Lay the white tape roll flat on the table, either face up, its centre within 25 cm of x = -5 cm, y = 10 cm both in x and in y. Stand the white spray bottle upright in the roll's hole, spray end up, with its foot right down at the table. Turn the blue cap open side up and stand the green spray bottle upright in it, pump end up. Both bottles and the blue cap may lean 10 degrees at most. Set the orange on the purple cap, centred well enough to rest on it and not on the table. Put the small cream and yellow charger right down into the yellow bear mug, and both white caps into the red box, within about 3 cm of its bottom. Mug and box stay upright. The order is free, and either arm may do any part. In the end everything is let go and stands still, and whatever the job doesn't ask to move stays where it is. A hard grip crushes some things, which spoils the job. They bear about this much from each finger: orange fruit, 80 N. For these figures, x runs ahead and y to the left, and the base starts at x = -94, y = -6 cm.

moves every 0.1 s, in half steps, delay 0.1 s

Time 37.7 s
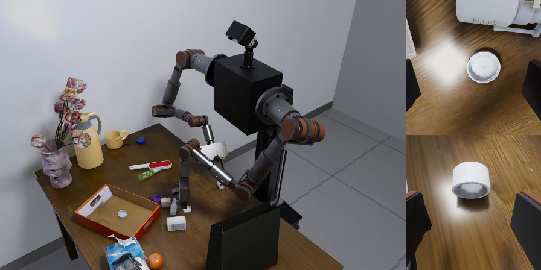C535 R521812616525571434406500465056e451778720 L479813562498600499492501600072e546772538 E500550

L505508503
hold
hold
hold
L499508502500500500492
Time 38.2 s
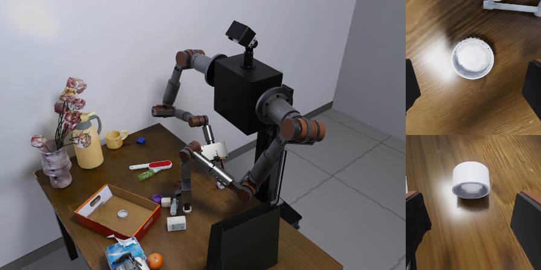C535 R521812616525571434406500465056e451778720 L481816564500600500494500600072e547773538 E500550

L499514502500500500492
L500514500e495496471
L500514500e493494462
L500514496
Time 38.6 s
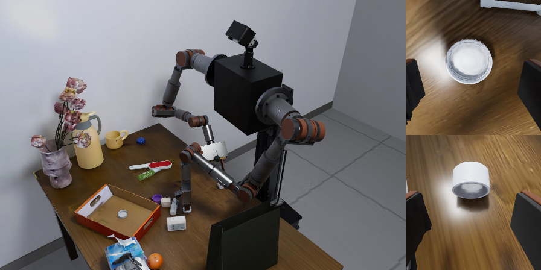C535 R521812616525571434406500465056e451778720 L480819564500600500493500600065e547773535 E500550

L501512498
L500510500
L499508502e493492477
L500508500e492492471
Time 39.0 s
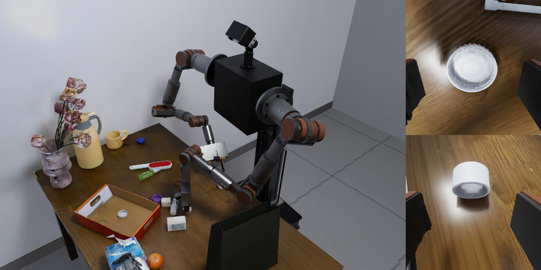C535 R521812616525571434406500465056e451778720 L480821564500600500493500600065e547772533 E500550

L499506497
L500506500
L500506500
L500506500
